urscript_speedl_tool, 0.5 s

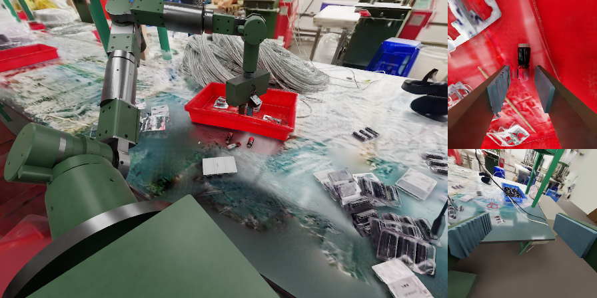R 446 77 -297, 72 37 59, 69 -29 -66, 86. L 78 376 592, 0 100 0, -75 0 -66, 33. Base. Head 49 41. Camera 399, 0 66 75, 100 0 0

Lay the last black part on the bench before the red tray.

speedl(in_tool([0.000, 0.000, 0.000, 0.00, 0.00, 0.00]), a=5) # right
rq_move(1) # right
speedl(in_tool([0.000, 0.000, 0.008, 0.00, 0.00, -0.01]), a=5) # left
rq_move(255) # left
set_base([0.000, 0.000, 0.000])
set_head([0.00, 0.00])
